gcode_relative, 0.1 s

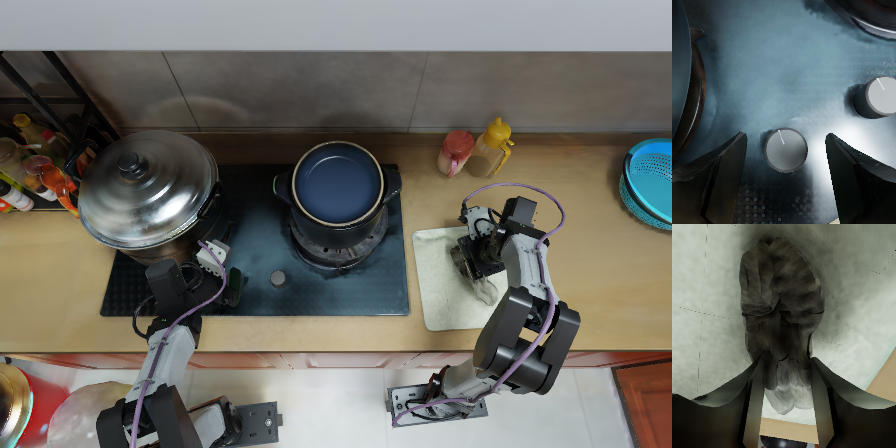R 278 -380 47, 27 4 -96, 23 -97 3, 35. L 326 208 66, 71 -49 -50, -56 -83 2, 65. Camera 6 1 938, 44 -5 -90, -11 -99 1

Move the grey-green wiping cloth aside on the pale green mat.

T1 G91 G1 X0.0 Y0.0 Z-0.7 A0.0 B0.0 C0.0 S0.0
T2 G91 G1 X0.0 Y0.0 Z0.0 A0.0 B0.0 C0.0 S66.0
